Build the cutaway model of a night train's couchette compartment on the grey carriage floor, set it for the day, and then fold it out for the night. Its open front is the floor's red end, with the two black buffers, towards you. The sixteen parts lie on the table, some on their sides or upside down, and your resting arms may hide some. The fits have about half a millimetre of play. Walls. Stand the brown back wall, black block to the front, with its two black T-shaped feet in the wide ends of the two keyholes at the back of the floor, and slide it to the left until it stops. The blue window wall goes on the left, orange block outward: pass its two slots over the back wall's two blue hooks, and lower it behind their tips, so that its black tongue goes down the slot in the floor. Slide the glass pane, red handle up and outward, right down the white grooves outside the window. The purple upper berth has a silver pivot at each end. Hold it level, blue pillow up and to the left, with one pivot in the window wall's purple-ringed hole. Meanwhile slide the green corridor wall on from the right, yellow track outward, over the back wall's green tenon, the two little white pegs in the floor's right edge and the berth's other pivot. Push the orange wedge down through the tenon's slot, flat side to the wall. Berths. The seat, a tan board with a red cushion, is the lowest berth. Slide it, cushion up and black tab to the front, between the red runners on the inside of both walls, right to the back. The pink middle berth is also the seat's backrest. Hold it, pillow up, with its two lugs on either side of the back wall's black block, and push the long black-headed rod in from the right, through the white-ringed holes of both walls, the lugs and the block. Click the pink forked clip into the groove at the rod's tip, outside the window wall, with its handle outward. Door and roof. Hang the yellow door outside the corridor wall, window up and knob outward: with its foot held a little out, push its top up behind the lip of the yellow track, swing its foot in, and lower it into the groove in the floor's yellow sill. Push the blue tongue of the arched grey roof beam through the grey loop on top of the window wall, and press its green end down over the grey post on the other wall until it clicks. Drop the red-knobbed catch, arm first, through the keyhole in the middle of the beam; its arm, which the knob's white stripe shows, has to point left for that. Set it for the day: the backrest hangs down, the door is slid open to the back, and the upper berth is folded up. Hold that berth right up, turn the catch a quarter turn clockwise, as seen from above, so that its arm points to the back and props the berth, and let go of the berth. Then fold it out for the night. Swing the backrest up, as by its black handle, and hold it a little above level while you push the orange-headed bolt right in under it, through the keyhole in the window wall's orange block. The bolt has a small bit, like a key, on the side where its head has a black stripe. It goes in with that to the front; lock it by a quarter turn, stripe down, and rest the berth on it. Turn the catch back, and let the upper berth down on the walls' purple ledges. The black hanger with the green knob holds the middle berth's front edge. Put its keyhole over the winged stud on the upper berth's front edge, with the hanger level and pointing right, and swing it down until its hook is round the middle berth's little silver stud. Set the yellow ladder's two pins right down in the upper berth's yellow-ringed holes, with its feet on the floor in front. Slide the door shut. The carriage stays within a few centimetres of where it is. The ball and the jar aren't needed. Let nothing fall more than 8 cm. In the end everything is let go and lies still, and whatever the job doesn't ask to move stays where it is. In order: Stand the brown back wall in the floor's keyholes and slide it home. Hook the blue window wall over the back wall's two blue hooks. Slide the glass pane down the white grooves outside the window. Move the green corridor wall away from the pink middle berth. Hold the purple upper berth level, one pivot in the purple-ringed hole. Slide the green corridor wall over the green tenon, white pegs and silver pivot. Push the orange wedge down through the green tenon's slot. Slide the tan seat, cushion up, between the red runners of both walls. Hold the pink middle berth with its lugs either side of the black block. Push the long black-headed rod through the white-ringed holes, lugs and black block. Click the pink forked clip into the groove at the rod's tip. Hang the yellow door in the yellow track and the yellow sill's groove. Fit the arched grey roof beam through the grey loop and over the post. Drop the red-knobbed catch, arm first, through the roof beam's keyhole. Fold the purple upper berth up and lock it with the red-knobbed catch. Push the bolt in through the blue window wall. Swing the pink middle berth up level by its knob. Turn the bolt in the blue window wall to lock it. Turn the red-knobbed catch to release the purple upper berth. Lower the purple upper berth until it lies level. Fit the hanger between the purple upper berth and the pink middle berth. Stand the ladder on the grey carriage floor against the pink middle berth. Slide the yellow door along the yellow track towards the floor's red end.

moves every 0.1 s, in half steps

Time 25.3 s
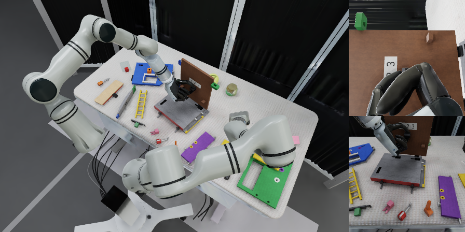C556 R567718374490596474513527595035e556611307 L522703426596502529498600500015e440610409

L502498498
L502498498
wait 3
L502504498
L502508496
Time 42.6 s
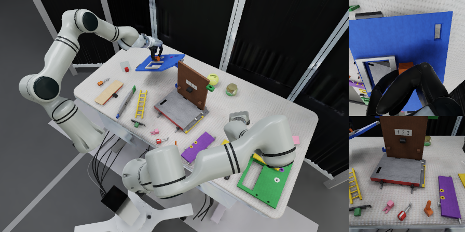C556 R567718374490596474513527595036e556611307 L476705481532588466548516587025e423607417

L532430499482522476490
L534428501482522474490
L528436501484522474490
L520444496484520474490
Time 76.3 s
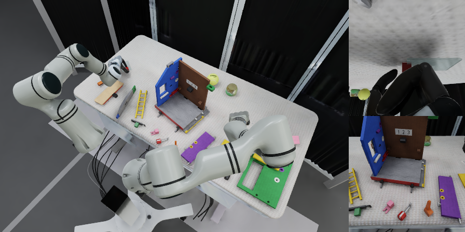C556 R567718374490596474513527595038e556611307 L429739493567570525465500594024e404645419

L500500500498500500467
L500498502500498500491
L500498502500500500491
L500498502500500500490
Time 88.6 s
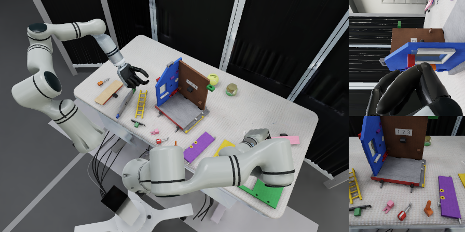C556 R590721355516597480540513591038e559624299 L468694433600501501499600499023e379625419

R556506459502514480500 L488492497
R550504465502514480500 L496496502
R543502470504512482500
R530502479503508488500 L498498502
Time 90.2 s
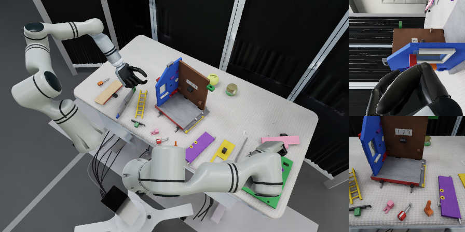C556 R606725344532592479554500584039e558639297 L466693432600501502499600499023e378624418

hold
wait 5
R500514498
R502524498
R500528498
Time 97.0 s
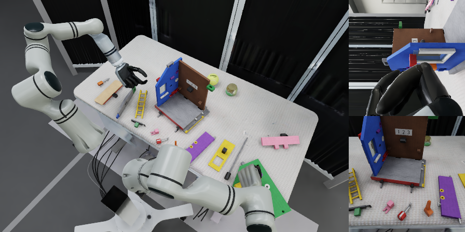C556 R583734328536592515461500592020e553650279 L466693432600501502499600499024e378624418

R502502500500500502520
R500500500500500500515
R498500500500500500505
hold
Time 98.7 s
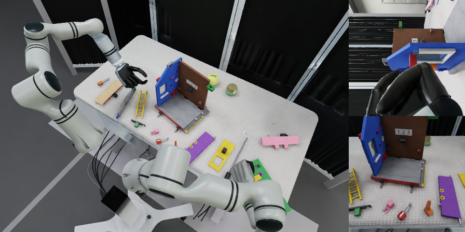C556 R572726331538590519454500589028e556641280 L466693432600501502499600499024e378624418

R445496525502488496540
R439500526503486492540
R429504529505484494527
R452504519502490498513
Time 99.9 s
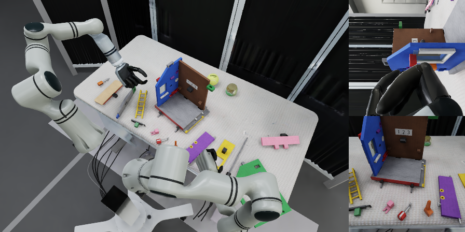C556 R541726347544582536434502575071e557645286 L466693432600501502499600499024e378624418

R459500530504492496500
R453498544509492495500
R443496551511492495500
R463498532506496497500
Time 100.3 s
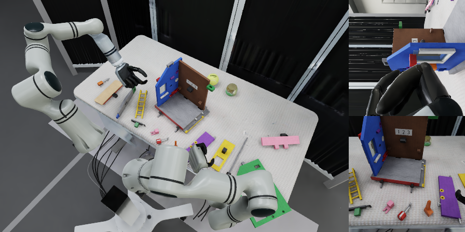C556 R533726354546578542431501572071e556648289 L466693432600501502499600499024e378624418

R467504529506498499500
R469506533506496497500
R467506531506496499500
R477504526504498496500
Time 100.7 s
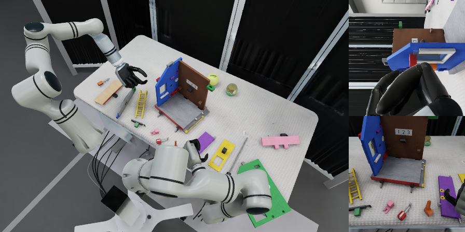C556 R527727360547575547430500571071e554652291 L466693432600501502499600499024e378624418

R480504520504498496500
R484506517
R491510513
R493510511
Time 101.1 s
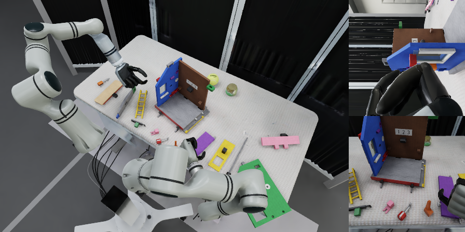C556 R525728363547574548429500571071e553655292 L466693432600501502499600499024e378624418

R493510509502498500500
R493510509
R493504507
R495504506
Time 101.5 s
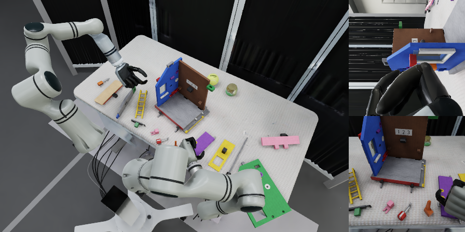C556 R524730364547573549429499570071e552657293 L466693432600501502499600499024e378624418

R498506504
R498502504
hold
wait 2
R500514504
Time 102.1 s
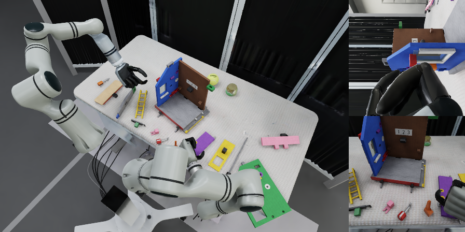C556 R524731364547573549429499570071e552658293 L466693432600501502499600499024e378624418

R501524506
R502524504
R500512502
R500510502
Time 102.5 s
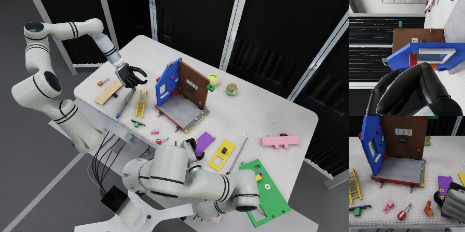C556 R525735365547573549429499570071e550661294 L466693432600501502499600499024e378624418

R500512502
R500514502
R500512502
R500512502
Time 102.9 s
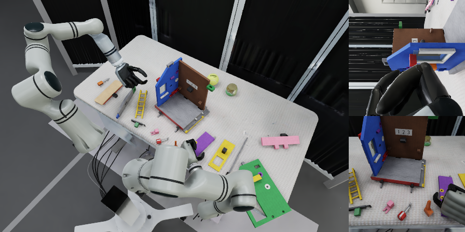C556 R525738366547573549429499570071e549663294 L466693432600501502499600499024e378624418

R500512502
R500508500
hold
hold
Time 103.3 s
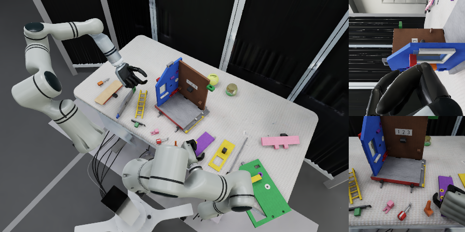C556 R526739366547573549429499570071e548664294 L466693432600501502499600499024e378624418

R498500500500500498460
R498500500500500498460
R498500500500500500460
R500500500500500500460
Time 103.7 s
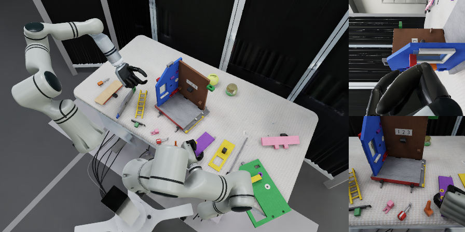C556 R526739366548573549429499570058e548664294 L466693432600501502499600499024e377624418

R500500500500500500460
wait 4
R500490500 L502502496504502498500
R500480500 L503504492510506497500
R500462502498500502490 L504510484521510494500
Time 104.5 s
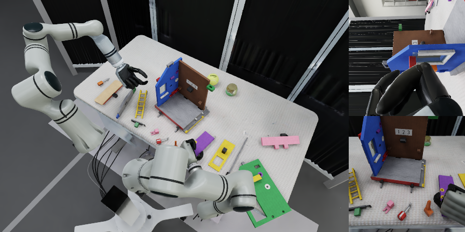C556 R525736366547574549429499570058e550662294 L467693431600499499501600505024e376624418

R500452504494502501490 L504512478527512493500
R497452512485506507490 L505514474529514491500
R492458515477508512490 L505516474533516489500
R488462519470510515490 L503516474533516489500
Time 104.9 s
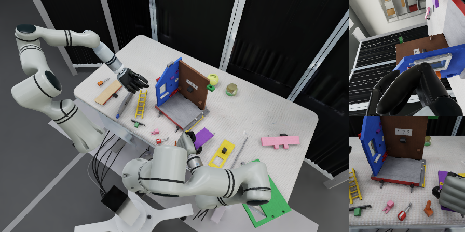C556 R522727368543582537432503573058e556649296 L468696426599494487510596526024e371624415

R486468521466510515490 L502514476533514489500
R484468522466510517490 L501504486532512485500
R484468520466512517490 L499494490532512481500e464514476
R484466520466512515490 L494484499532508479500
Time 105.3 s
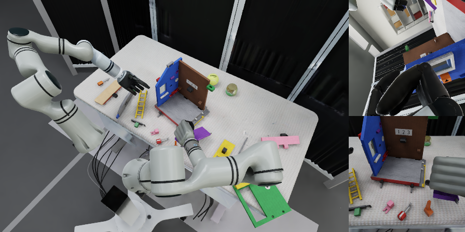C556 R518720372534593512437513577058e558633305 L468697423596487476523586546024e364625411

R482466522466510517490 L494478501530506477500
R483466524468510517490 L496476504529504475500
R483466524468510515490 L496476502529504475500
R480464522468510517490 L499478490527506473500
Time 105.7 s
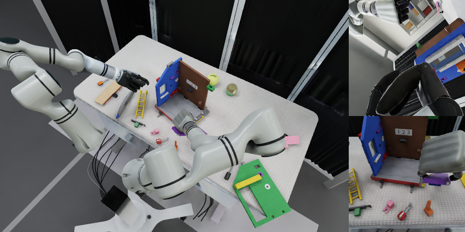C556 R514714376521597487441523577058e554614317 L467692423592477468539568562024e357629405

R478462524466510517490 L500480480523508470500
R473454527468508515490 L501486470517506468500
R463444530470508517490 L499488472515504467500e506504505
R474462519483504510490 L498494478510504481500
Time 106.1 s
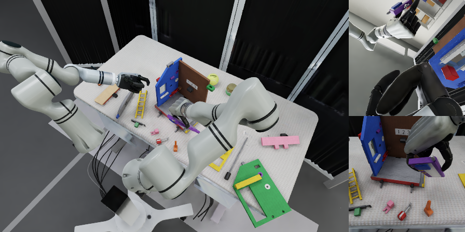C556 R508705381507593465443533575058e545597323 L467689418584463460554550568024e355631403

R474462519487502509490 L502496480510504485500
R462456518480504514490 L502494478512504481500
R459444530482504516490 L501494472512506477500
R455446524482504516490 L501494474512506477500
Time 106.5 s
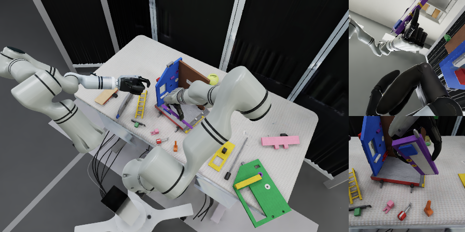C556 R501696385496588453442536573058e538591326 L467687413577456453563535569025e356637401

R455446524480504516490 L501494474510506477500
R455444524480504516490 L503494472510506477500
R453446523480504516490 L503492472512506479500
R454448521480504516490 L505492472510504481500
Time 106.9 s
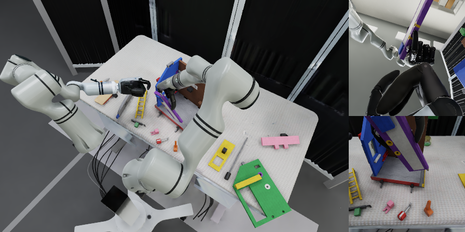C556 R492685390484580442440539570058e532588330 L468686408567449446570519569025e357644400

R454448521480502516490 L505492474510504481500
R456450520480502514490 L506492477508504485500
R460456516483502512490 L508490481505502490500
R467464513485502511490 L510492483503502494500
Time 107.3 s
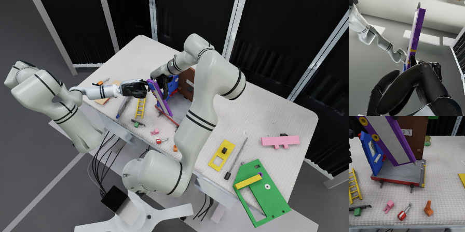C556 R484675395474569433438542566058e527589336 L469684404562446442572510568025e358650399

R473472511487502511490 L507492487503502494500
R481480508491500507490 L507492491
R483484504493500505490 L505494494
R483484504495502506490 L505496494
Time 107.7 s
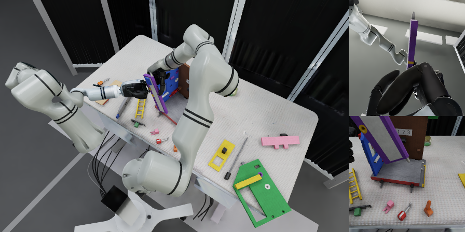C556 R480671396470563429437543564058e524591340 L470683402560446441573507568025e359651398

R485486507496502504490 L504496496e497508490
R487486507496500504490 L504496498
R489488505496500504490 L504496496
R490488503 L504498496
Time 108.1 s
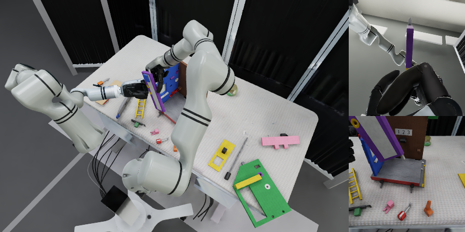C556 R478669397468561427436543564058e523593342 L470682402560446441573507568025e358651397

R488488503498500504490 L504498496
R492492503
R494494503
R496496502
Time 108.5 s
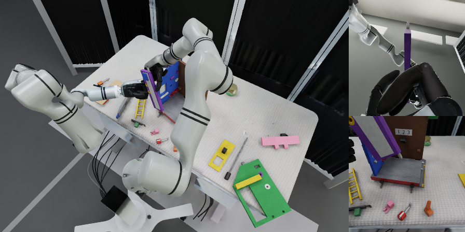C556 R477668398467559427436543563058e522593343 L471682402560446441573507568025e358652397

R496496502
R496498500
hold
hold
R498496502
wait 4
L507494491498498500500
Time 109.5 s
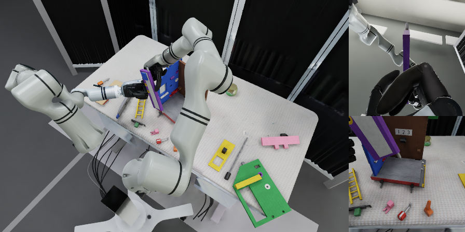C556 R477668398467559426436543563058e522593343 L471682401560446442573507568025e358652396

L514490483498496500500
L512490485
L514488485
L522482480
